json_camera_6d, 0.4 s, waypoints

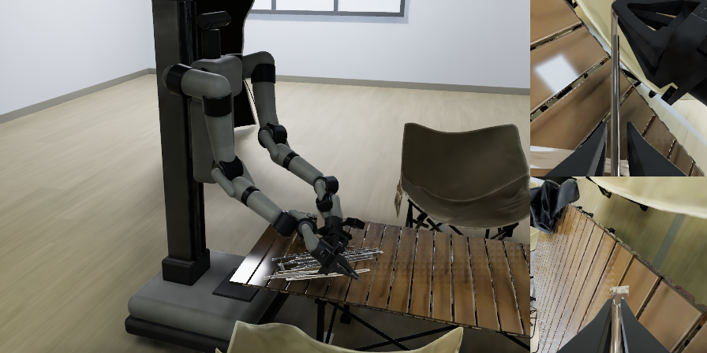R 252 278 1579, 80 57 -18, -57 82 4, 6. L 207 248 1683, -6 83 -56, -75 -40 -52, 16. Base. Camera 875, 0 -94 -34
{"right": {"position": [0.252, 0.278, 1.579], "rotation": [-0.169, -0.074, -0.983, -0.574, 0.818, 0.037], "gripper": 0.006}, "left": {"position": [0.207, 0.248, 1.683], "rotation": [0.654, -0.389, -0.649, -0.754, -0.401, -0.520], "gripper": 0.016}, "base": [0.000, 0.000, 0.000]}

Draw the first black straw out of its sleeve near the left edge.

{"right": {"position": [0.245, 0.274, 1.589], "rotation": [-0.172, -0.073, -0.982, -0.570, 0.821, 0.039], "gripper": 0.003}, "left": {"position": [0.208, 0.245, 1.677], "rotation": [0.660, -0.440, -0.609, -0.751, -0.413, -0.515], "gripper": 0.016}, "base": [0.000, 0.000, 0.000]}
